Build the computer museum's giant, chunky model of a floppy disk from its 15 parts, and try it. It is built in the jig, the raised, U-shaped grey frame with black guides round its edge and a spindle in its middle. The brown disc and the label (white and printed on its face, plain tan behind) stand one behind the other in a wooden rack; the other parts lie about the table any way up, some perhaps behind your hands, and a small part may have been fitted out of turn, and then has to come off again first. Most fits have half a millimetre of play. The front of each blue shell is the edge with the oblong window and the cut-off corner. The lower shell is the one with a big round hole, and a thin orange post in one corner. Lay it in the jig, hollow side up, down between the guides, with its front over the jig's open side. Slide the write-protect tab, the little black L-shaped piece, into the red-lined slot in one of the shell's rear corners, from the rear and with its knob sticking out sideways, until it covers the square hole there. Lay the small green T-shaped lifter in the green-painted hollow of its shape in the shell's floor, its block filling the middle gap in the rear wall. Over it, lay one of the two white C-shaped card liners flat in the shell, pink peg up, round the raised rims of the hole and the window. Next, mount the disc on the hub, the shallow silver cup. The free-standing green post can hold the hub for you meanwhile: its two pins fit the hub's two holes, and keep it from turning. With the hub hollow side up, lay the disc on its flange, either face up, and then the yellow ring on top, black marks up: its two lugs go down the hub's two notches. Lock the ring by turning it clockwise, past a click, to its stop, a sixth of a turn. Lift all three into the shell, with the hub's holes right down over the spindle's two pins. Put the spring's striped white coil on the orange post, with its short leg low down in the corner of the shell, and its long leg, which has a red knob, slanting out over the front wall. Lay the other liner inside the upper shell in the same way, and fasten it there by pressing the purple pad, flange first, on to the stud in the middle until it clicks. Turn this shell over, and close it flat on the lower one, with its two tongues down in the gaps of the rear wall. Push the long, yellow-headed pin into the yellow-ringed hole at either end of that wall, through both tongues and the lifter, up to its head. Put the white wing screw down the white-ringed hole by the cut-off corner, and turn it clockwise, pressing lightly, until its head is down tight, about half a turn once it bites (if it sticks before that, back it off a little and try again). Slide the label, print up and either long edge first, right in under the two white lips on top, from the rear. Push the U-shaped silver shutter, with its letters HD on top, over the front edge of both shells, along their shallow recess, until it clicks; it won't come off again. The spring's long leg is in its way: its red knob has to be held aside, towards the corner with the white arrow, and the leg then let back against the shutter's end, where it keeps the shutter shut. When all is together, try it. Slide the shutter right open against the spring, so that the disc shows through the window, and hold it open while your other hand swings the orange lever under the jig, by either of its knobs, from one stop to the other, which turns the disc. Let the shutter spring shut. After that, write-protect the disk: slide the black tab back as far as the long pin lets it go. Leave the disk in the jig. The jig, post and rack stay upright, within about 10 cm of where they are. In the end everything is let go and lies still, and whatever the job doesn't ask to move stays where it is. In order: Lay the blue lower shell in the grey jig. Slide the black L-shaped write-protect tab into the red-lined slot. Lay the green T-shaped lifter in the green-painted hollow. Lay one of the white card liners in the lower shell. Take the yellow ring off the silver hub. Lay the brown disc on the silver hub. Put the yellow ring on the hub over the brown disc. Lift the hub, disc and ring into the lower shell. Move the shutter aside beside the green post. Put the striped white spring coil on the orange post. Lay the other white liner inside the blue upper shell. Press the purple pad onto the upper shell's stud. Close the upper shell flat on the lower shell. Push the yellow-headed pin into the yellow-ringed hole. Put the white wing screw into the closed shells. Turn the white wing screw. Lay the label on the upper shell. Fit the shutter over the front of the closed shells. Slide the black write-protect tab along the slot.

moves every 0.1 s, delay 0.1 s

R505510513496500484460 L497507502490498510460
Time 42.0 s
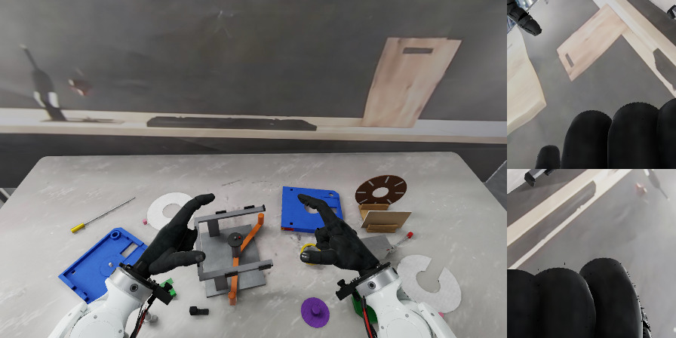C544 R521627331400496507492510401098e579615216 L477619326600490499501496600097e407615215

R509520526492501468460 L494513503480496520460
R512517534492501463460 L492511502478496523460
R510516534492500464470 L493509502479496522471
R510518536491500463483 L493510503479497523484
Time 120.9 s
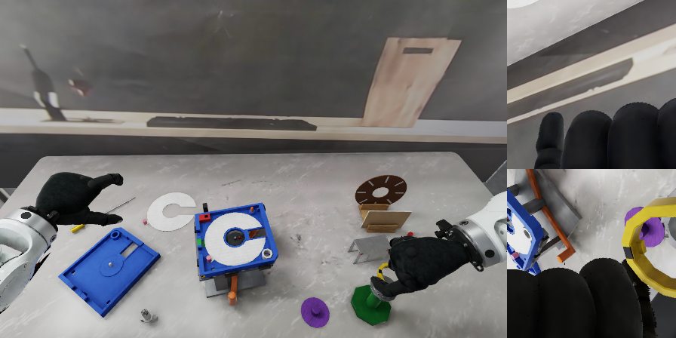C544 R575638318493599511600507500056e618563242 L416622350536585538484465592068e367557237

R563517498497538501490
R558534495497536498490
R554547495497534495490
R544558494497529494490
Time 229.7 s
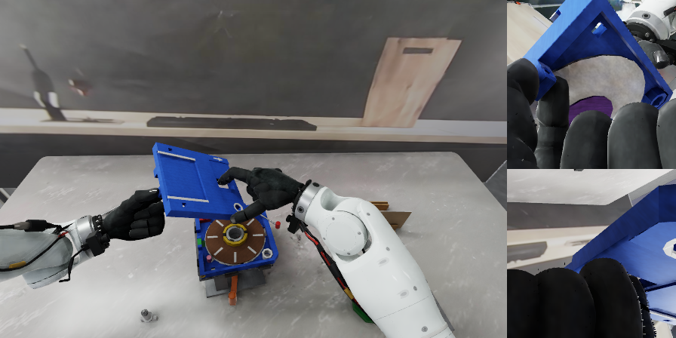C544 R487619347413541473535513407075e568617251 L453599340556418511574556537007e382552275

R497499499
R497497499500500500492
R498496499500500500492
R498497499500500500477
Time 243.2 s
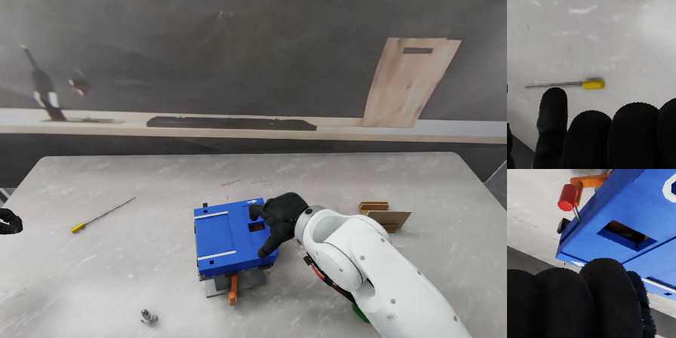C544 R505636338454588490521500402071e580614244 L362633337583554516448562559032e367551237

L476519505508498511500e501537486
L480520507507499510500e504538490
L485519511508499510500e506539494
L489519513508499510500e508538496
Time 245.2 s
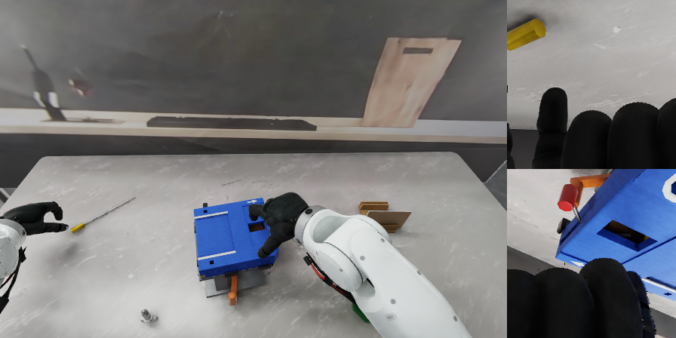C544 R505636338454588490521500402071e580614244 L363662364541584536431503573032e389603244

L506497509e505504505
L503498505e503502503
L501498503e501501501
L500499501
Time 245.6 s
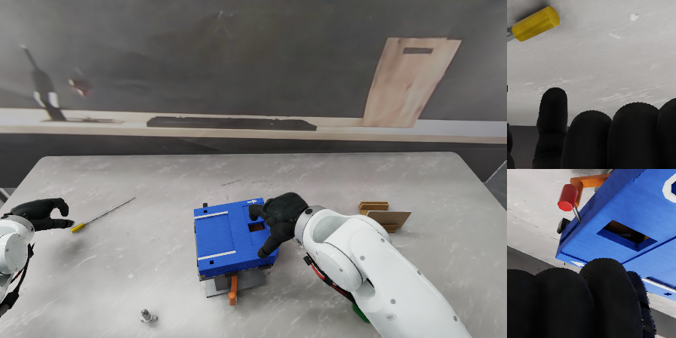C544 R505636338454588490521500402071e580614244 L365662367541584537432501573032e392605246

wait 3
L499508503501500501500
L499516504
L501519503
L501515503
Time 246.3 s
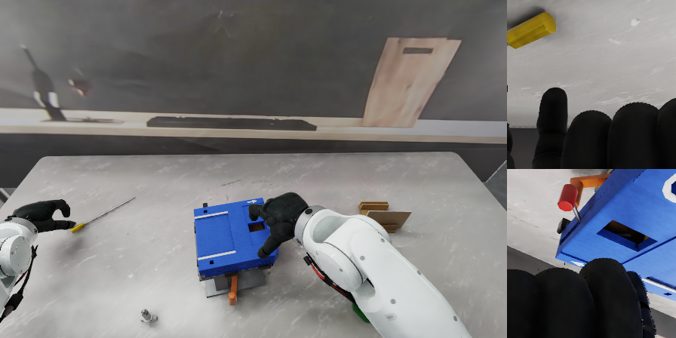C544 R505636338454588490521500402071e580614244 L365666368540584538432500573032e393605248

L500511503
L501510501
L501509500
L501508500
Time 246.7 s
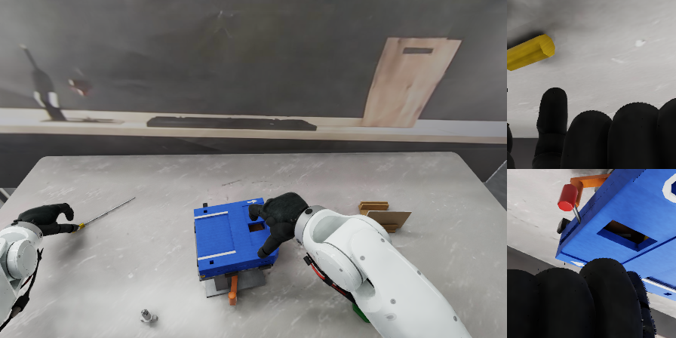C544 R505636338454588490521500402071e580614244 L365670369540583538431500573032e395606251

L501507501
L501508501
L501506501
L501503500
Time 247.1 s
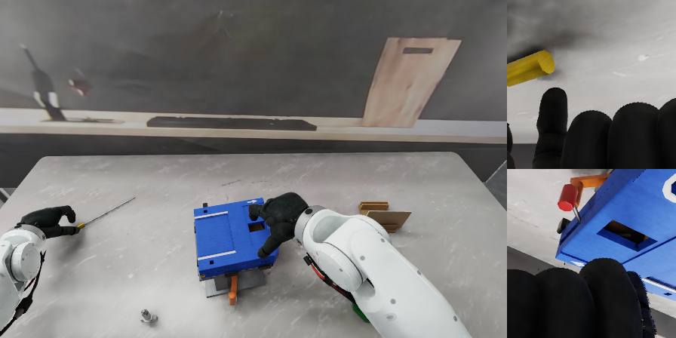C544 R505636338454588490521500402071e580614244 L365673369540584538431500573032e396606252

hold
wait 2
L500502501
L500505501
L500505500
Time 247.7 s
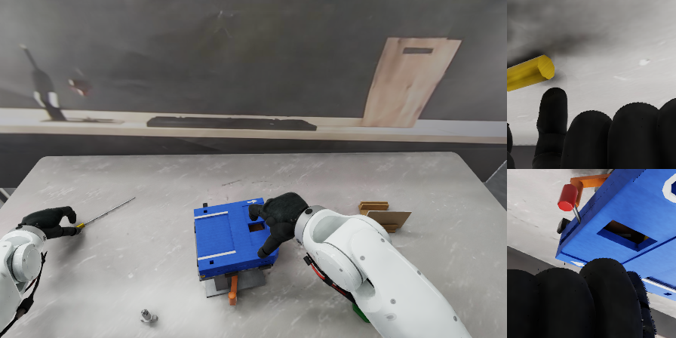C544 R505636338454588490521500402071e580614244 L365674369540583538432499573032e396606253

L502502501500500500490
L503500503501500500490
L504500504501500500487
L504500504500500500493
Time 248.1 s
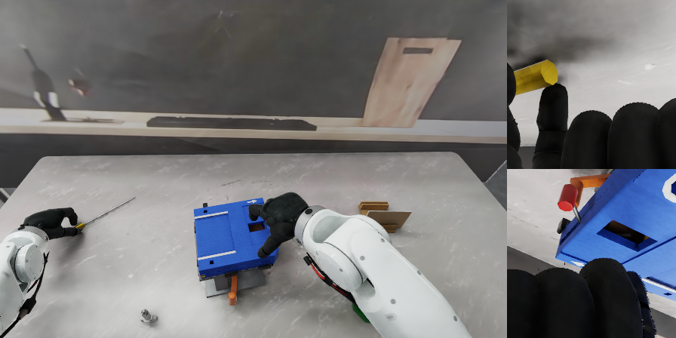C544 R505636338454588490521500402071e580614244 L366674370540583539432499573020e397606254

L502500502500499500482
L501500501500499500485
L501501499499500500493
L500500499499500500493
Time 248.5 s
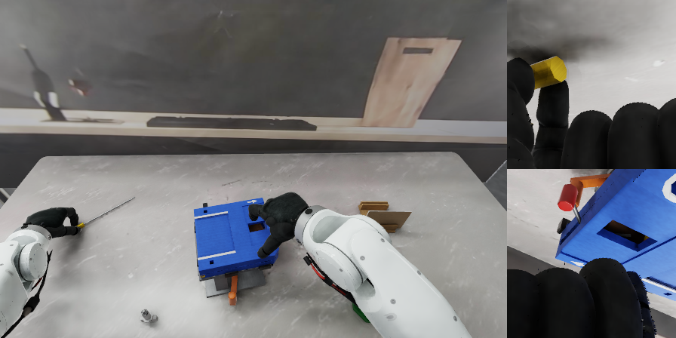C544 R505636338454588490521500402071e580614244 L367674371540583539431499573011e397606255

L499500499500500500493
hold
hold
hold
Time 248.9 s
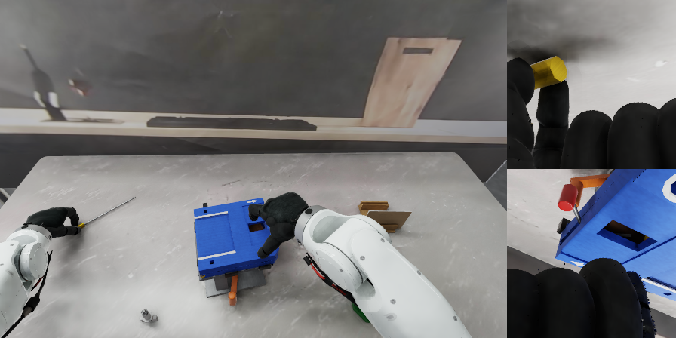C544 R505636338454588490521500402071e580614244 L367674370540583539431499573011e397606254

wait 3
L500500500500500500514
L500500500500500500507
hold
hold
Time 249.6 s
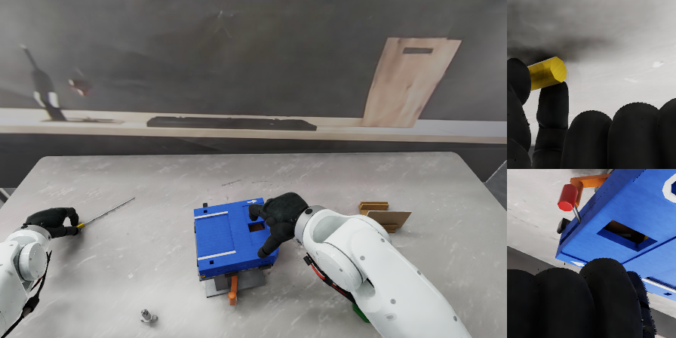C544 R505636338454588490521500402071e580614244 L366674370540583539431499573014e397606254

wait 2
L500501500
L500502500
L501502501500500500486
L502500502500500500486
L503500501500501500493
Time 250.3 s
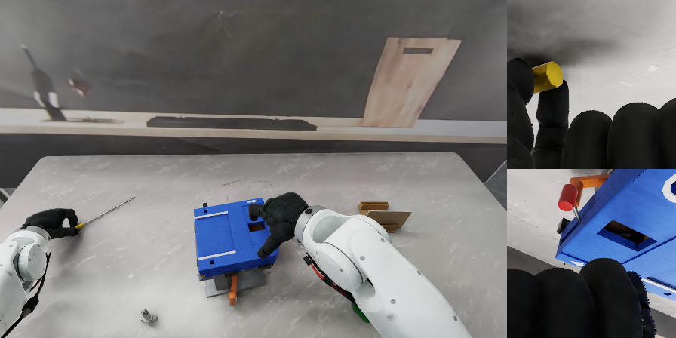C544 R505636338454588490521500402071e580614244 L366675370539583539431499572011e397606255

L502500501500501500493
L502500501500500500493
hold
hold
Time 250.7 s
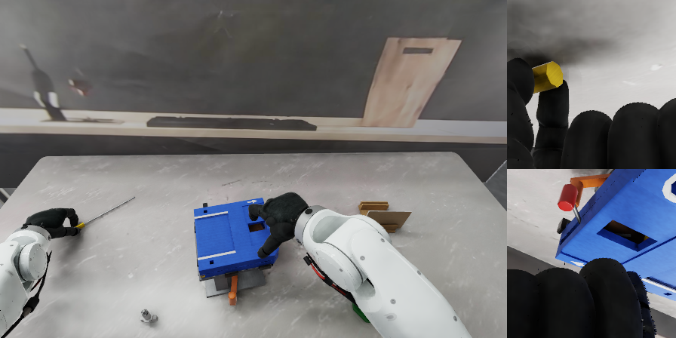C544 R505636338454588490521500402071e581614243 L366675370539583539431499572011e397606254

hold
hold
R491502472500491511500 L500487499
R482505445500482521500 L500473499
R482511432499479523500 L504456495504507495493
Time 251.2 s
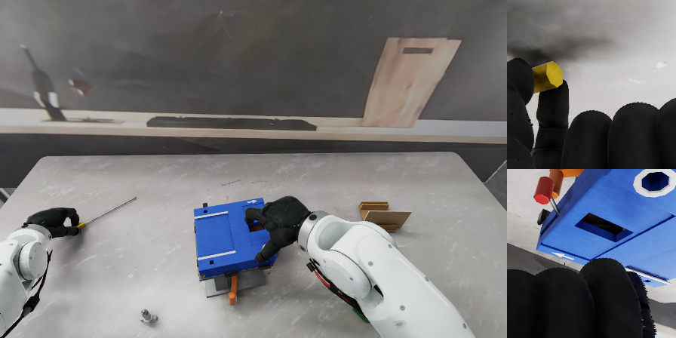C544 R500636328442580484534506406071e584613236 L367671370540584538431500572011e395606251

R482512431498480523500 L511449490506514489493
R481512431498480524500 L520450477505520483493
R481513431498479524500 L529452469504523479493
R490511459497488514500 L535460463502521478493
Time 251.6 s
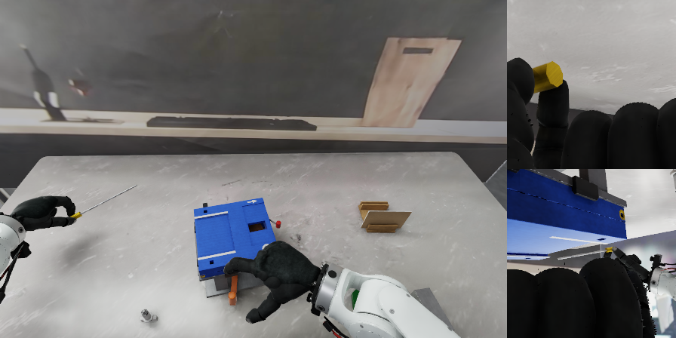C544 R492638300426556464556523420071e590610223 L378651362569567528455510589011e388602242

R498508487497497503500 L538465461499518478493
L542472458496516478493
L543475458495515479493
L546480457493513479493
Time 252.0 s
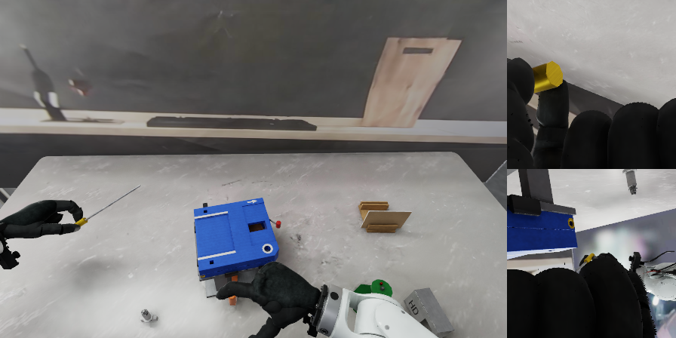C544 R491640297425553460558522421071e590609221 L395638345592540506483524596011e385600233

L547482456492512479493
L549486455489510479493
L550489455488509478493
L552492453486507478493
